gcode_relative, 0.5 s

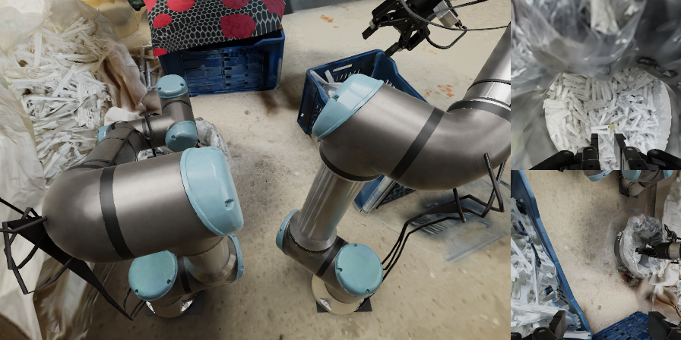R 490 -302 457, 0 58 -82, 0 82 58, 88. L 402 208 94, -1 0 -100, 39 92 0, 21. Camera -172 16 934, 53 -2 -85, -2 -100 1

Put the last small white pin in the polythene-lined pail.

T1 G91 G1 X0.0 Y0.0 Z0.0 A0.0 B0.0 C0.0 S87.4
T2 G91 G1 X0.1 Y0.4 Z93.5 A-0.1 B-0.3 C0.0 S62.3
